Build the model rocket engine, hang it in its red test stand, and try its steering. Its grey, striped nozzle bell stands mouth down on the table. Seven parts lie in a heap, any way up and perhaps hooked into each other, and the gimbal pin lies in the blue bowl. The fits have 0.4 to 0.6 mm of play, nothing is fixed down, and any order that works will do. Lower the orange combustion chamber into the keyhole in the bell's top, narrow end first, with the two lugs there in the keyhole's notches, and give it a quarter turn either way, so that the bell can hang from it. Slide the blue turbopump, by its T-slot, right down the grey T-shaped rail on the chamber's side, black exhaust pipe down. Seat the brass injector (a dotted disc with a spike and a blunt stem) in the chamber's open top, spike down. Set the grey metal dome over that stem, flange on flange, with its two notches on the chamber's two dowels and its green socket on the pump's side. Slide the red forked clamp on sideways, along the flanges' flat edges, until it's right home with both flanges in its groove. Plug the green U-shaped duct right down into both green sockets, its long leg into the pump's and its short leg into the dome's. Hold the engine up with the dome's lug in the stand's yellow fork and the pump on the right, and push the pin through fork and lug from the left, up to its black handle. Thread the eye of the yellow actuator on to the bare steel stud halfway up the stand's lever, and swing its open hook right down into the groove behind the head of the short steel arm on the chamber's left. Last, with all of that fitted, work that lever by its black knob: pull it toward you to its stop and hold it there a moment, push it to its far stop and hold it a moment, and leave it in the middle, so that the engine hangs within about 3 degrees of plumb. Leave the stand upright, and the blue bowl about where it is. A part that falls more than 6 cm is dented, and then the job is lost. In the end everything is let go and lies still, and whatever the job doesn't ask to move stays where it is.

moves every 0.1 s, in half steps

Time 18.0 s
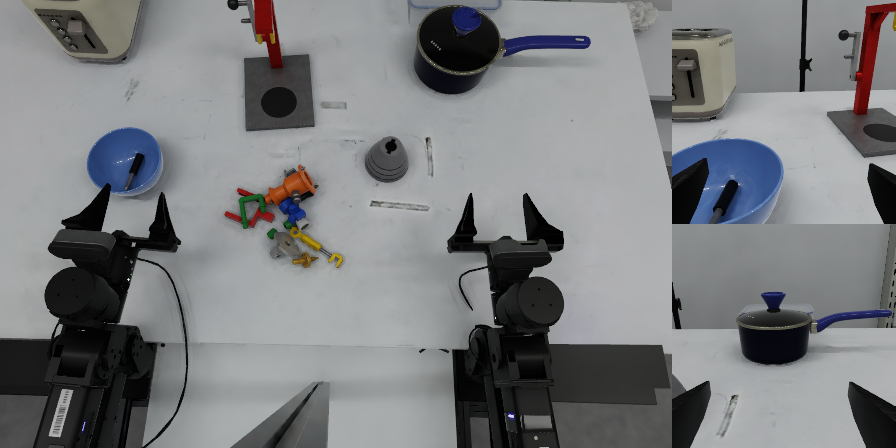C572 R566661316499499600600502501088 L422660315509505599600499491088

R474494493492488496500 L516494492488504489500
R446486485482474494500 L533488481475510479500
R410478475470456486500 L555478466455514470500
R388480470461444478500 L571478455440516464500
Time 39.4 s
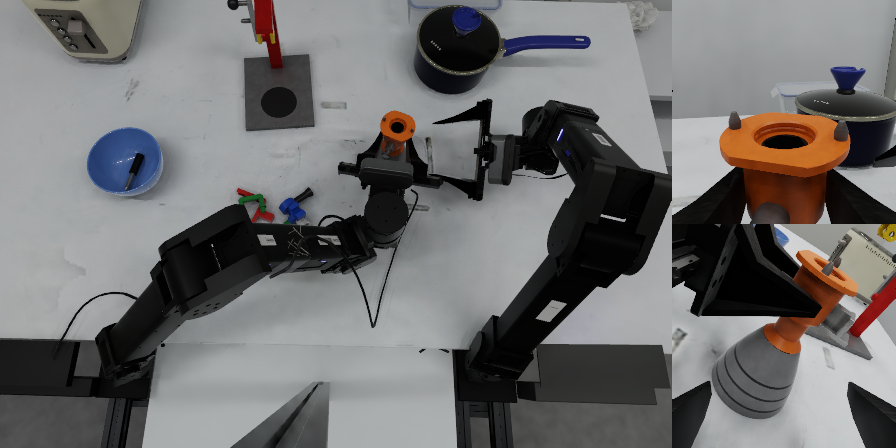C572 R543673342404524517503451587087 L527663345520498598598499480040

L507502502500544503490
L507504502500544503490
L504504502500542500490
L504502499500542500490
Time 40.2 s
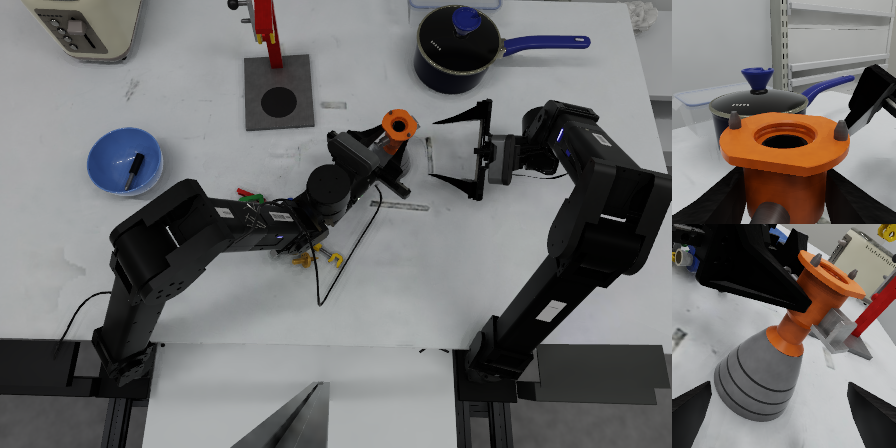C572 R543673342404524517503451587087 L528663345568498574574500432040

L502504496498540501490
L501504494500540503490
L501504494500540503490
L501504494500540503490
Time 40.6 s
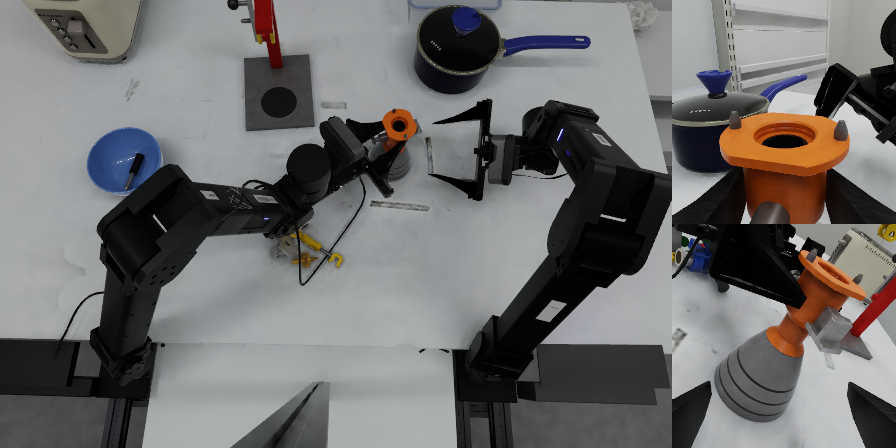C572 R543673342404524517503451587087 L529663345584498554554501416040

L502504493500540503490
L502504493500540503490
L502504493498542501490
L501504494498542501490
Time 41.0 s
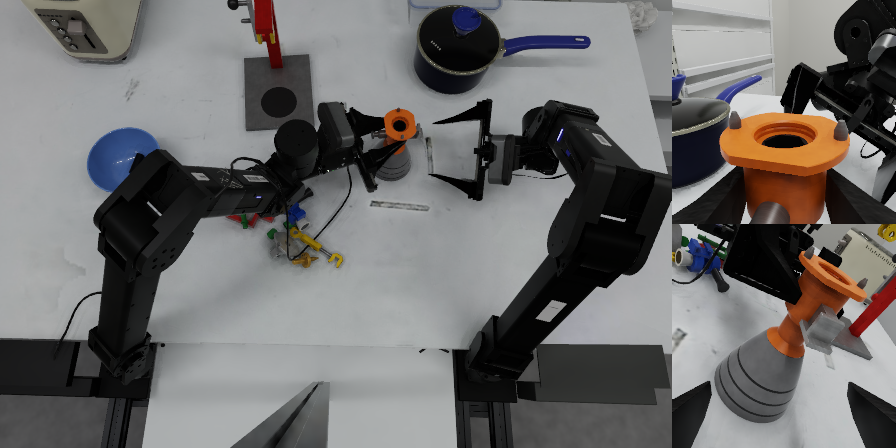C572 R543673342404524517503451587087 L529663344595498531531501405040

L501504492500544503490
L500504490500544503490
L498504491500544503490
L498504491500546503490
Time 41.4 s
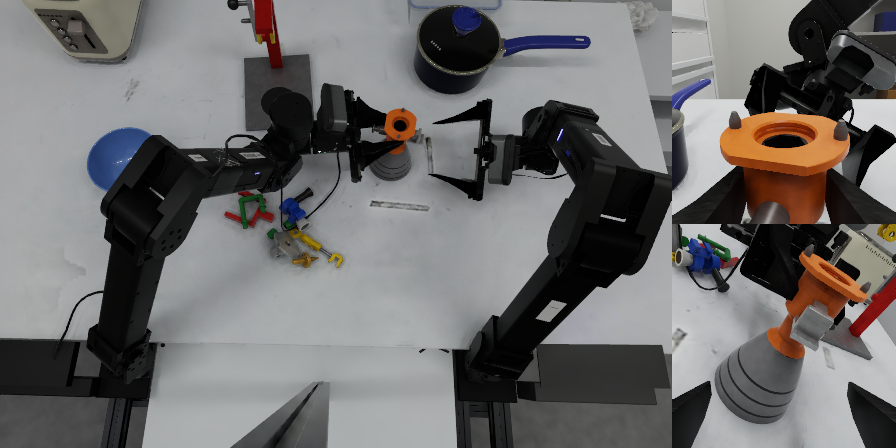C572 R543673342404524517503451587087 L529663344600498504504501400040

L498504491500546503490
L497504490498542501490
L497504490498538501490
L496504493498522501490
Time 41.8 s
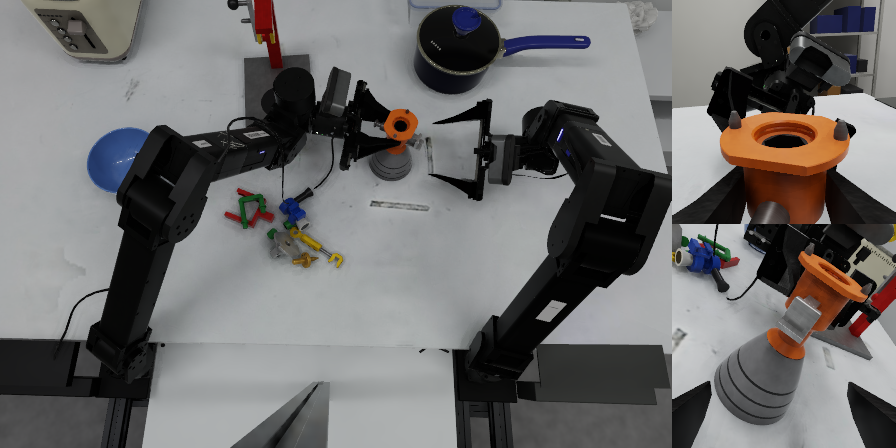C572 R543673342404524517503451587087 L529663343598498480480502402040

L498504494497510503490
L496504495
L496504495
L496502495
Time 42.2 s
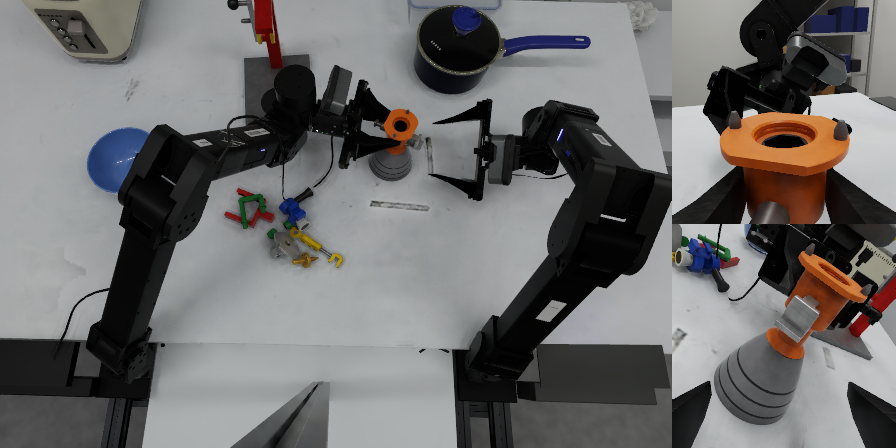C572 R543673342404524517503451587087 L529663343598498478478502402040

L496502495
L497504497
L497502497
L499502498
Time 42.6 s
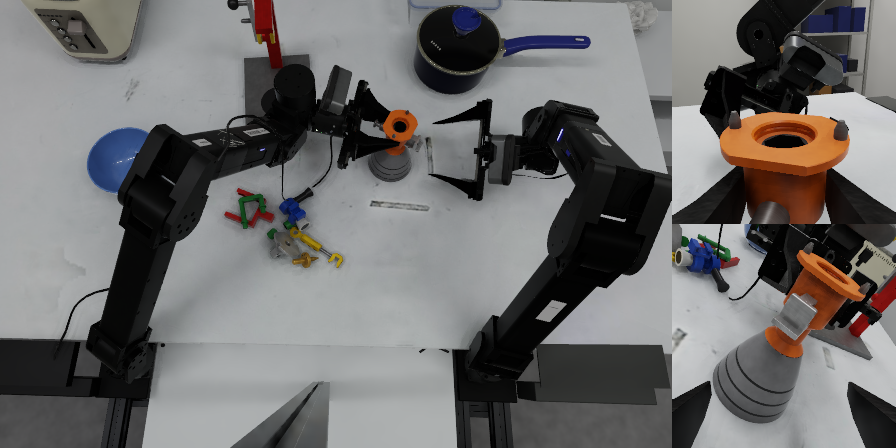C572 R543673342404524517503451587087 L529663343597499477477501403040

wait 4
L499502498500500500523
L500502497500500500523
L500502500500500500519
L504494507
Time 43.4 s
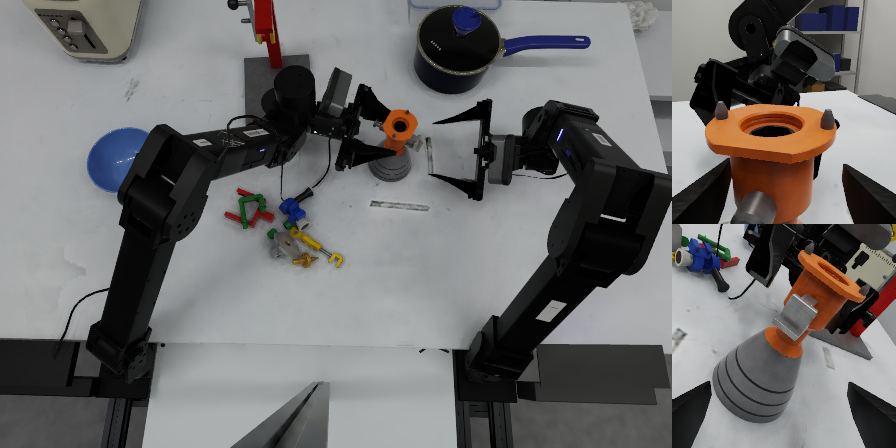C572 R543673342404524517503451587087 L528664341597499474474499403061

L504494507
L502496506
L503496503
L501498502
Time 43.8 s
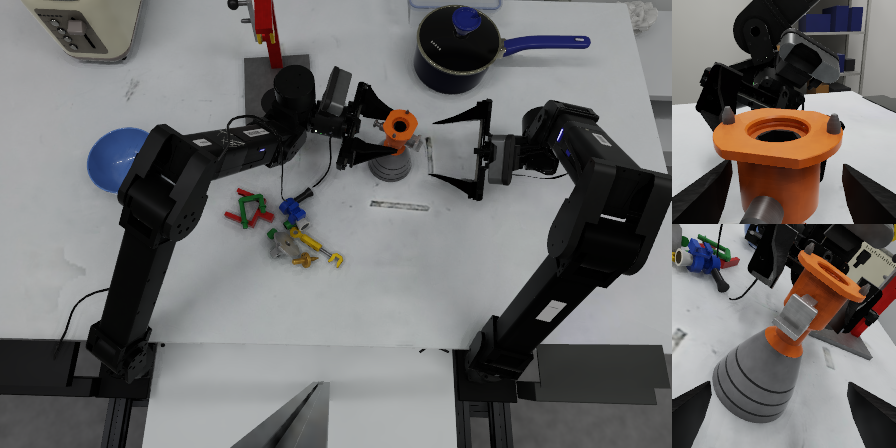C572 R543673342404524517503451587087 L529664342597499476476501403061

hold
L477500506
L455500511
L427500518492486506513
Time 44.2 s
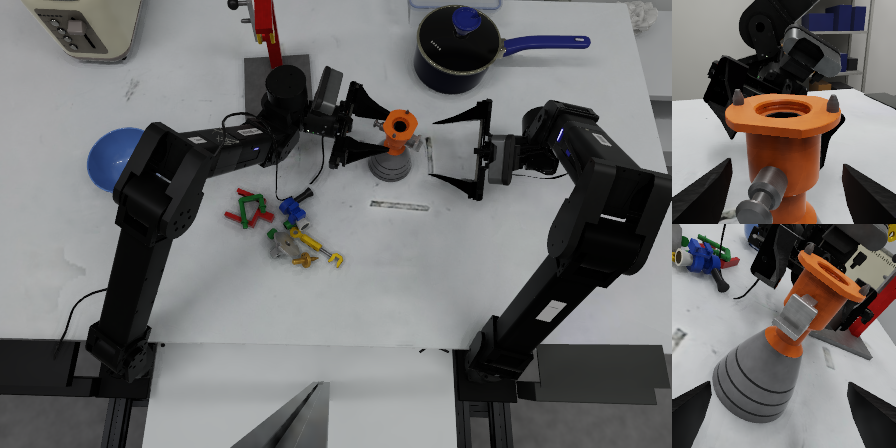C572 R543673342404524517503451587087 L523665344598499478478499402064

L414498521486472509513
L403502520475454517507
L393510520469440525500
L392512510465436533500
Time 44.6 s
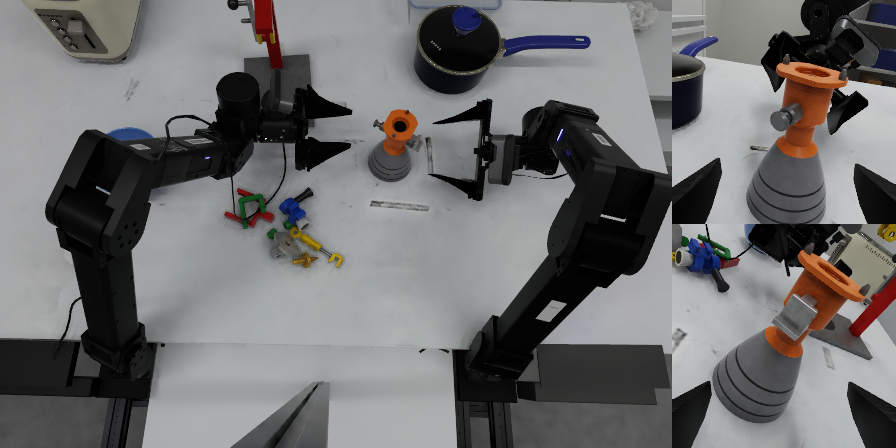C572 R543673342404524517503451587087 L504665347599511508510481402073

L395516501463438537500
L404524480461444544500
L411528464459448551500
L426528441463460559500
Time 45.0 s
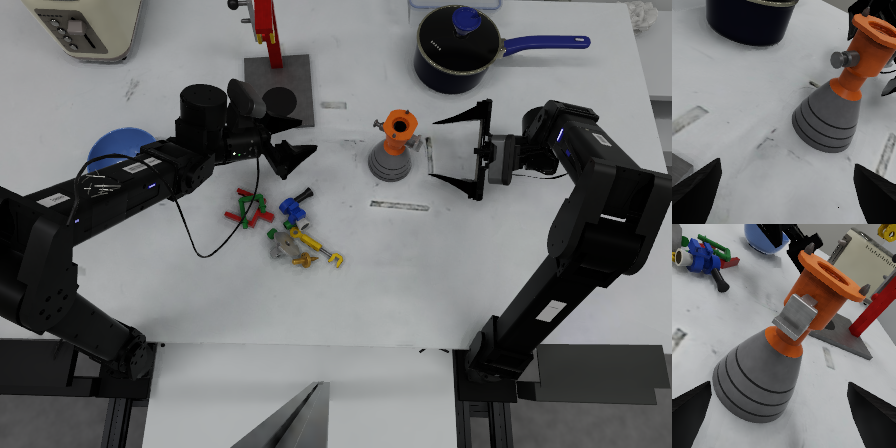C572 R543673342404524517503451587087 L487668343582544536551470419073

L435530424464470563500
L452532400467486571500
L465528384471498575500
L477526380481512572500
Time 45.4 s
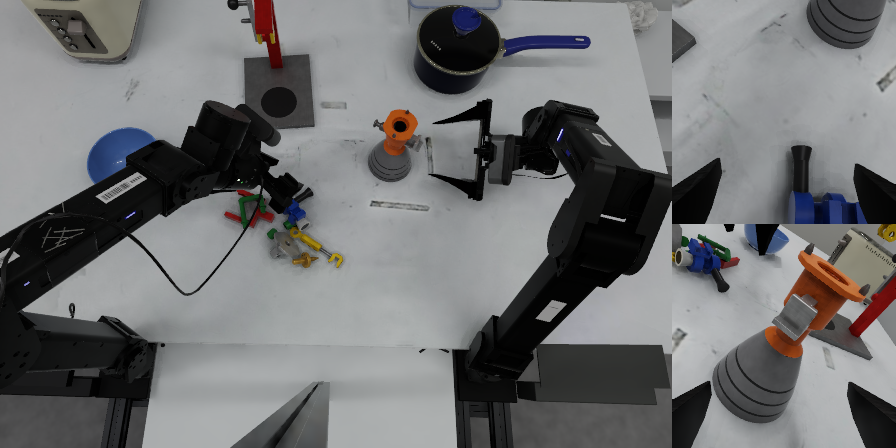C572 R543673342404524517503451587087 L480673324551581529567483428073

L486524382487522567500
L496532431493516542500
L504540476498508520500
L501528502501502507500
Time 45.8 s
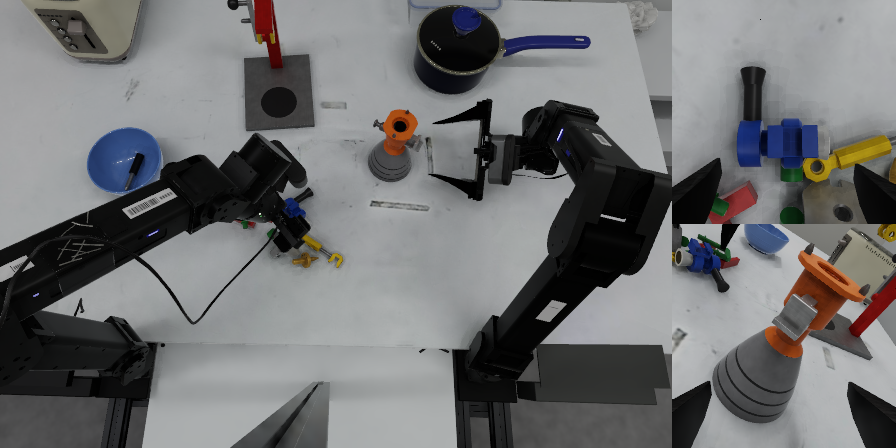C572 R543673342404524517503451587087 L480679312532593520563496422073

L504506502
L503494503
L503494500
L501494502
L501494502
L501494502
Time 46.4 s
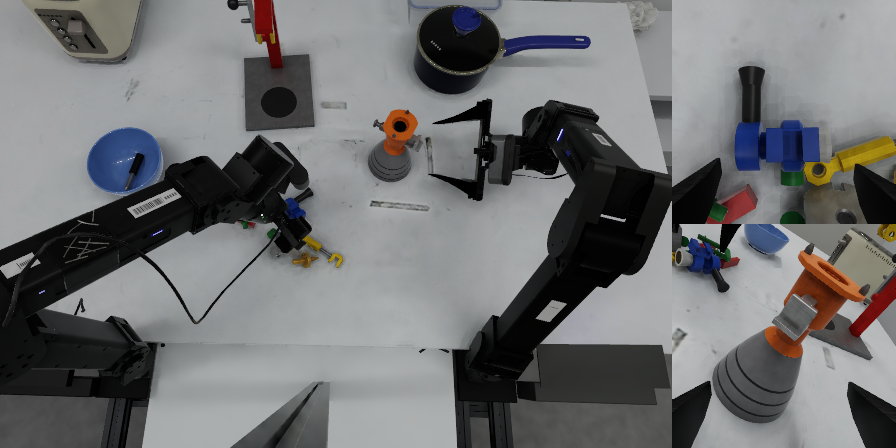C572 R543673342404524517503451587087 L481680312532593521562496422073

L501494502
hold
hold
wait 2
L505516503
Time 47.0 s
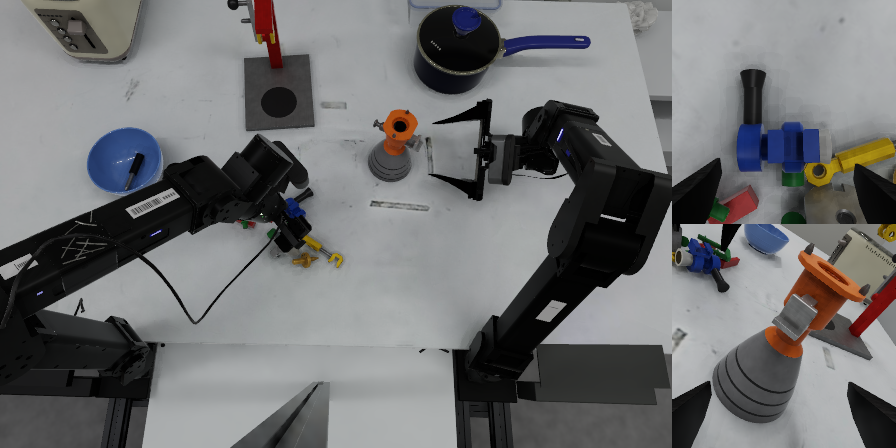C572 R543673342404524517503451587087 L481680313532592521562496422073

L512530508
L513538510
L513536507
L511528504
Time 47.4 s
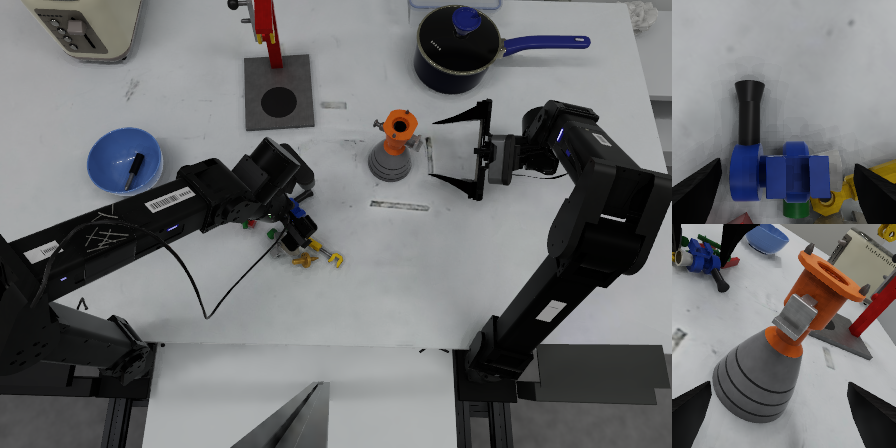C572 R543673342404524517503451587087 L483685315532592521562496422073

L508522504
L504514502
L502508499
L500506497499498498460
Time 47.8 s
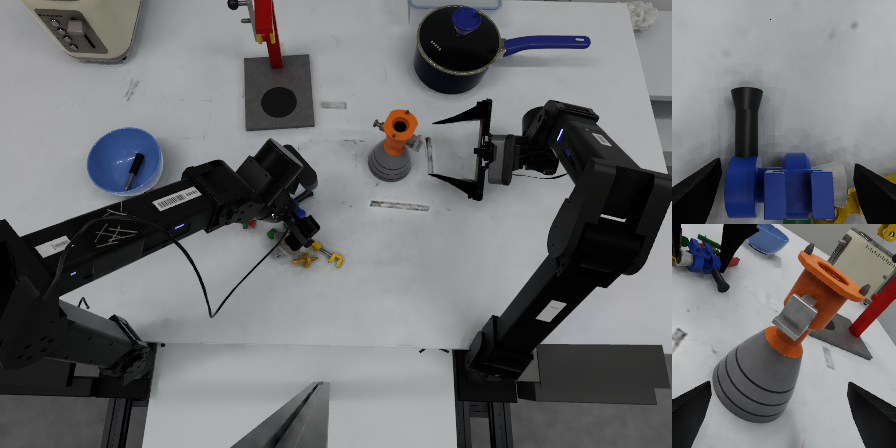C572 R543673342404524517503451587087 L484687315533592522562496422067

L499506496499498498460
L499506496498498501460
L499504498498500501460
L499504496498500501460
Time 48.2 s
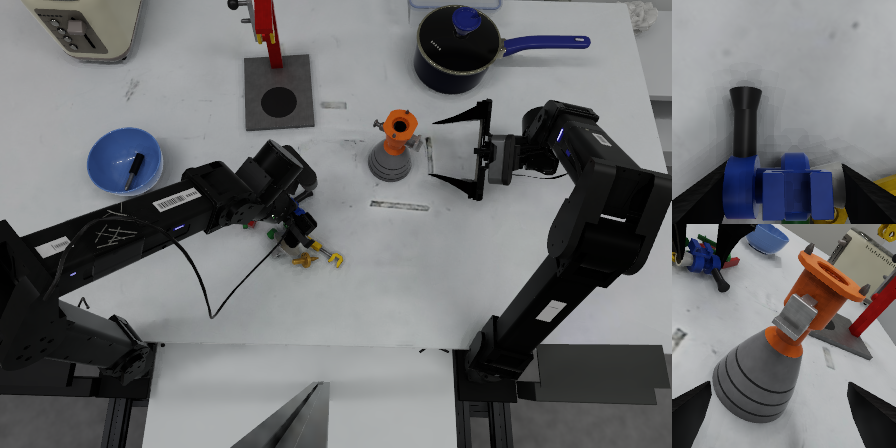C572 R543673342404524517503451587087 L484687315533592522562496422058

L497504497498500501460
L499484498
L499464498
L500450500
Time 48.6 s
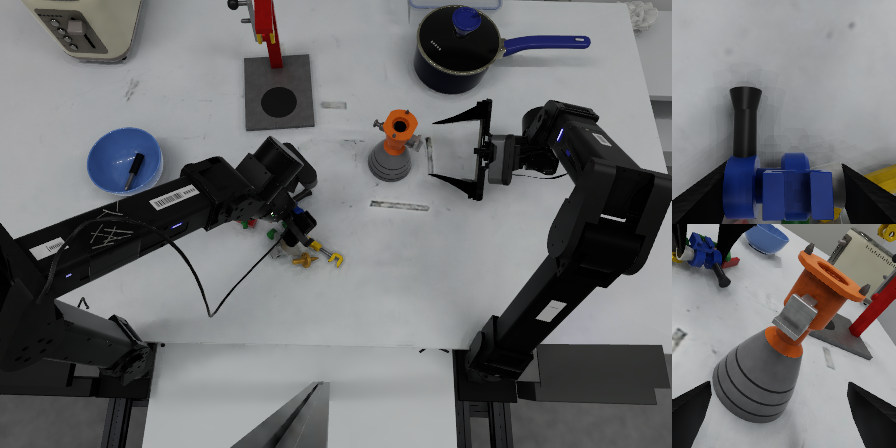C572 R543673342404524517503451587087 L483684315532593521562496422058

L500446500
L500466497
L502484499
L500494500
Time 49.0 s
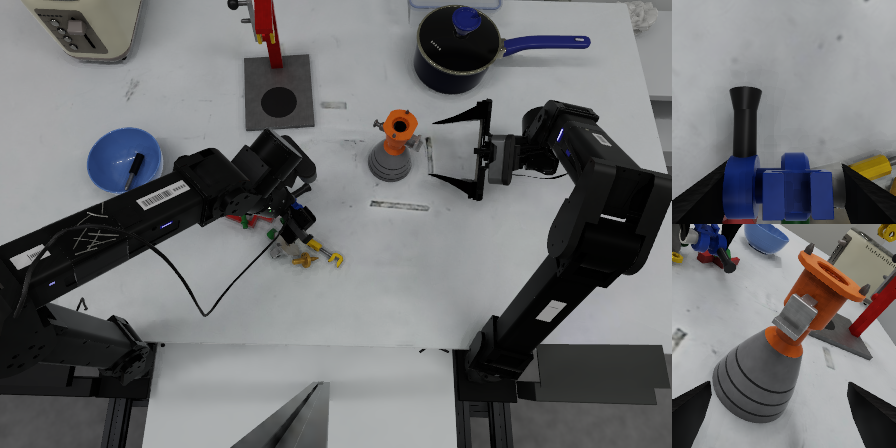C572 R543673342404524517503451587087 L483679314532593521562496422058

L503494503
L503494503
L503494503
L503494503
L501496502
hold
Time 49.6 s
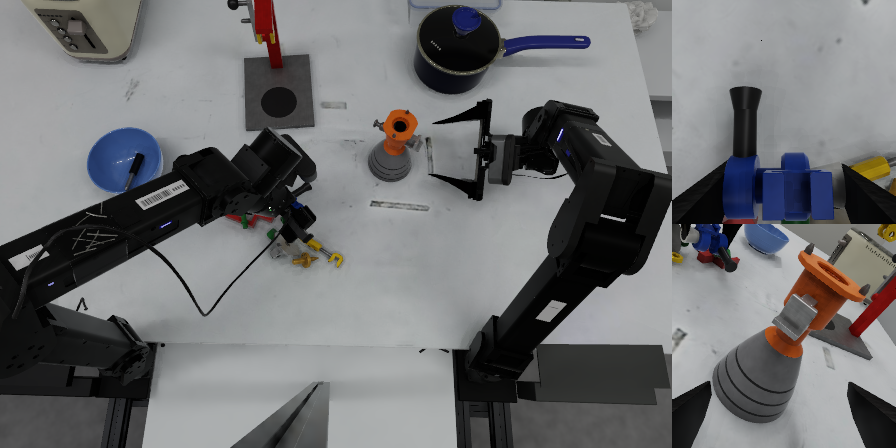C572 R543673342404524517503451587087 L484678315532592521562496422058

hold
hold
hold
R508474491489506493460 L507496502495486494490
R516446482478512489460 L513492503490472488490
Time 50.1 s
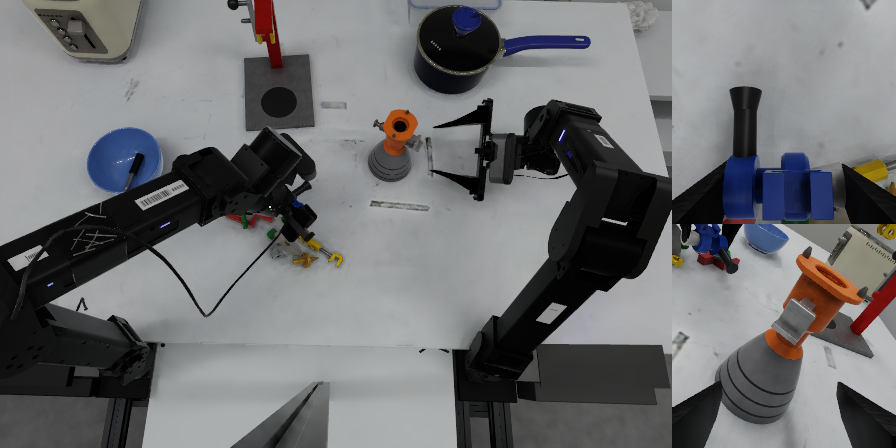C572 R544670341405526518503454588064 L484678315533592522566494425058

R496416460468512482463 L522484505482452478490
R469404443460510479482 L531482506476440471490
R436410431462500479493 L533480506471432467490
R419422429468494482500 L533480506468430467490
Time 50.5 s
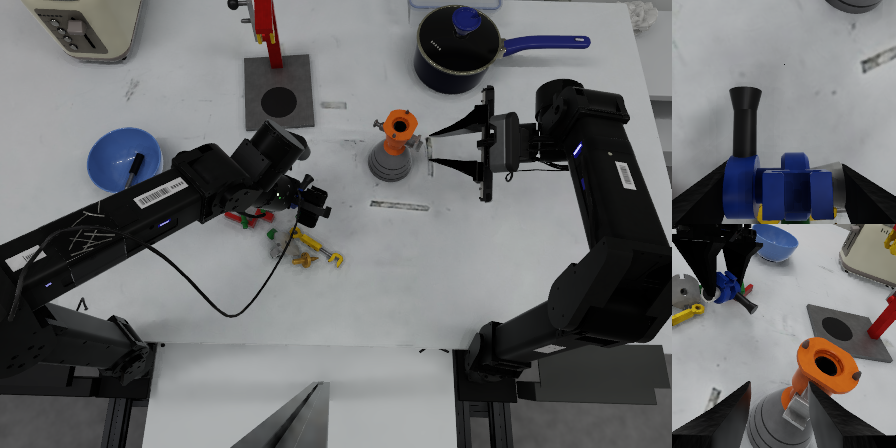C572 R536652330410541512500471596037 L489674316540589523586472457058

R414444433473488486500 L533478506466430468490
R415452440480486488500 L533478506463432468490
R431482466489492493500 L532478505461432468490
R447504489 L531478506461432468490
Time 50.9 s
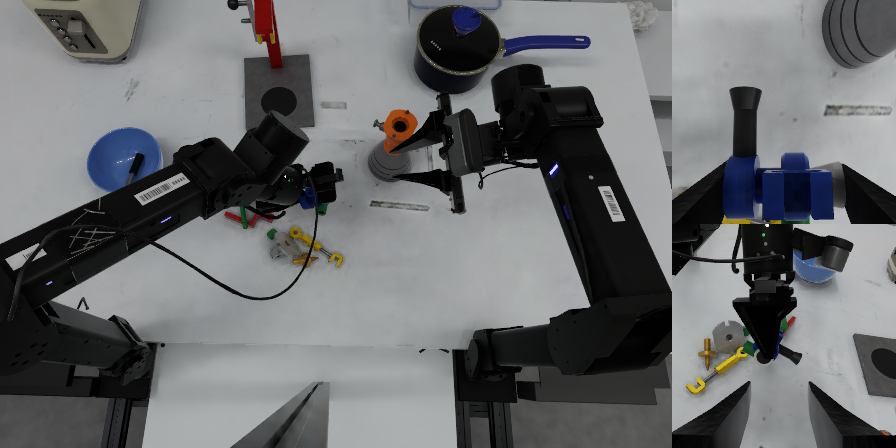C572 R520646320411546499490483598037 L495669318548585522586450505058

R474510506 L529478504459434469490
R492500509 L531476506459436469490
R501496504 L531476503456436469490
R501496502 L531476503453436468490
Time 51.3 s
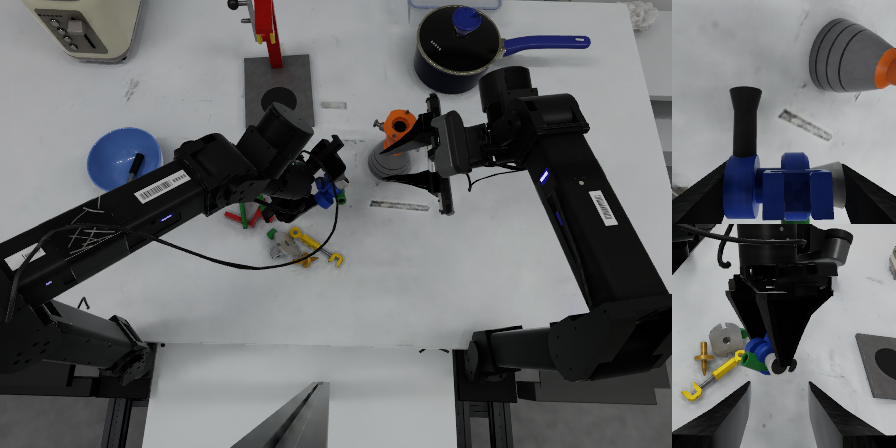C572 R518647320412547500491484598037 L500664319556580522564442551058

R503496503 L529476504452438470490
R501496504 L529476504452440470490
R500496503 L528476503449440469490
R501496502 L528476503448442468490
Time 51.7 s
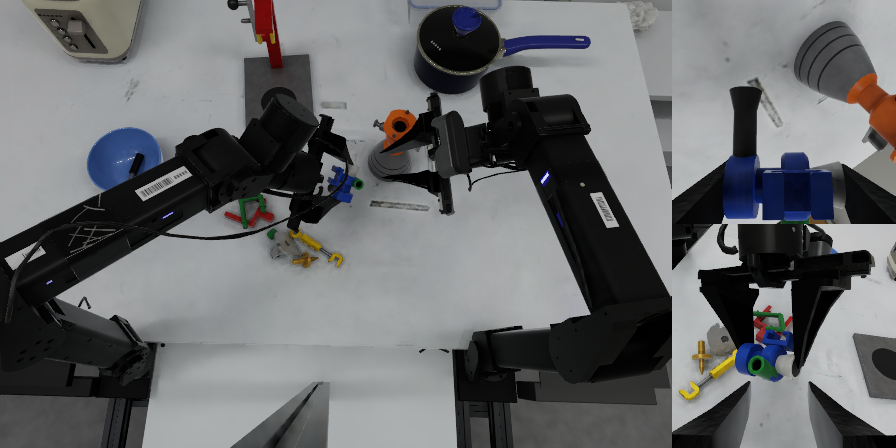C572 R518647321412547501491482598037 L506658320563575522526454585058

L525478503450446471490
L524480501453452474490
L518484500461464480490
L513490500470472486490
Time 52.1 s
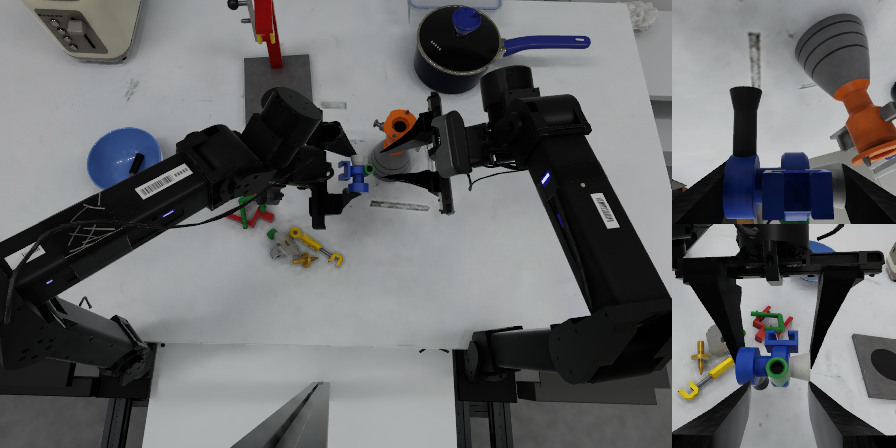C572 R518646321412547501491482598037 L509654320568571521495475597058

L507498499482484494490
L503504497492494499490
L502504499
L500508497
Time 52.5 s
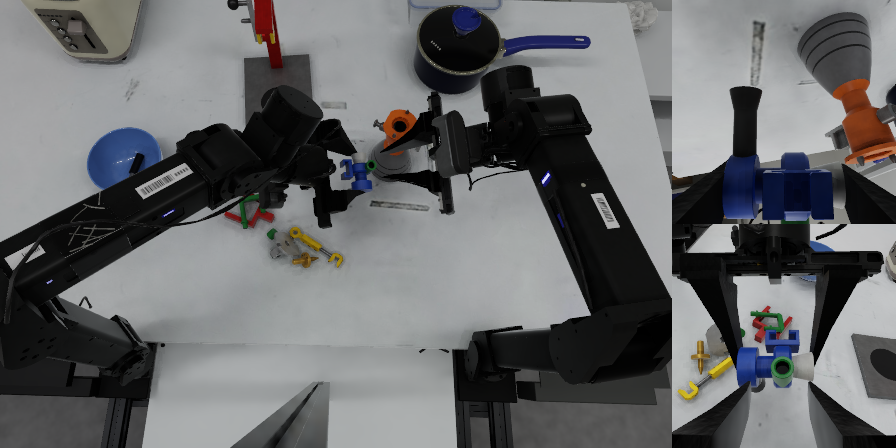C572 R518646321412547501491482598037 L510653320568570521490480597058

L500508497
L500508497
L499506498
hold
hold
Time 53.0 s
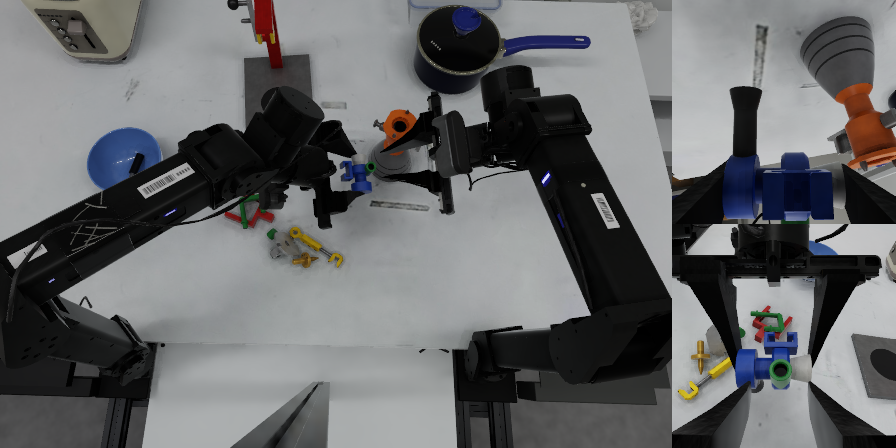C572 R518646321412547501491482598037 L510654320568571521490481598058

hold
R488506502
R480508501
R477510501502498499500
R481508502
